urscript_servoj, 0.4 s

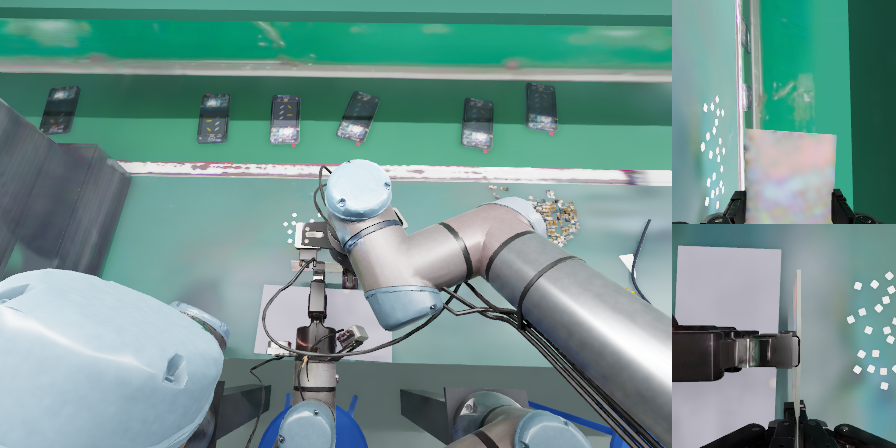R joints 114 -96 129 -123 -89 115, 297 -26 118, -1 0 -100, 100 0 -1, 3. L joints -24 -72 146 -74 -24 -88, 292 33 102, 100 0 0, 0 -3 100, 67. Camera 104 -7 765, 40 1 -92, 2 -100 0
servoj([1.9897, -1.6775, 2.2499, -2.1461, -1.5596, 1.9993]) # right
rq_move(245) # right
servoj([-0.4128, -1.2533, 2.5454, -1.2845, -0.4189, -1.5300]) # left
rq_move(59) # left

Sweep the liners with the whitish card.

servoj([1.9900, -1.6785, 2.2495, -2.1442, -1.5596, 1.9993]) # right
rq_move(255) # right
servoj([-0.4128, -1.2533, 2.5451, -1.2833, -0.4188, -1.5303]) # left
rq_move(8) # left
